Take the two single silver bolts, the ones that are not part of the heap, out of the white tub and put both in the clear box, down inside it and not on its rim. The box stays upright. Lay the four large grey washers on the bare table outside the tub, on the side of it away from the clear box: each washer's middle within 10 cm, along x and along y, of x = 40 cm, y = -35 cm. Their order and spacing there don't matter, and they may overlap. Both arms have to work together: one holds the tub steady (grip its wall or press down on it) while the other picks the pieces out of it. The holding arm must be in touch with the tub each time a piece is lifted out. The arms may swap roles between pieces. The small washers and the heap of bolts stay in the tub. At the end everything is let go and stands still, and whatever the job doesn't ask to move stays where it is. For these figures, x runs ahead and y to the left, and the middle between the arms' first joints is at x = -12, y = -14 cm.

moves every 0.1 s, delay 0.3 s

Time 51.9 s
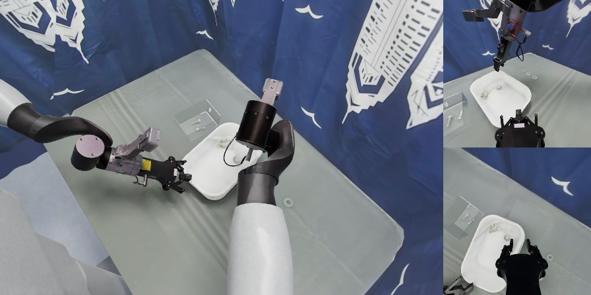C558 R519670352516592537591501458037e504606248 L475674330585553501501500400000e351612360

R502507498
R501500500
R502500499
R502500499
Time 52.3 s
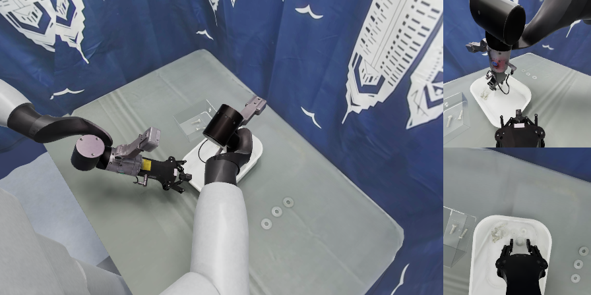C558 R509687354519595526580500441037e492612259 L475674330585553501501500400000e351612360

R502500499
R502500499
hold
L500499500
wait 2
R500502498 L500500500
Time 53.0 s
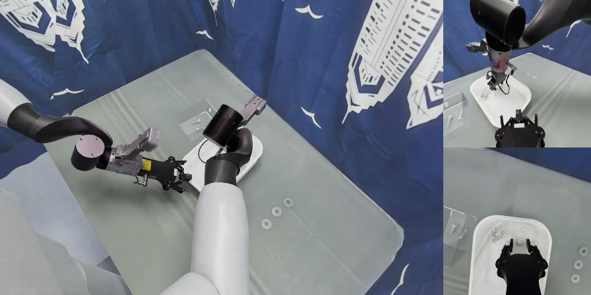C558 R509687354519595526580500441037e493612259 L475674330585553501501500400000e351612360

R500504497500501500500
R499506497
R499507498
R499507499
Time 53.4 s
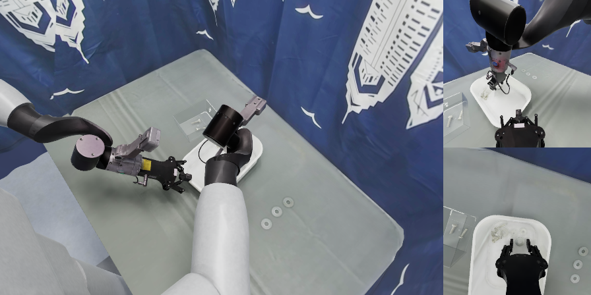C558 R510687354519595526580500440037e493612258 L475674330585553501501500400000e351612360

R499506500 L500501500
R498506500
R497505501
R497506500
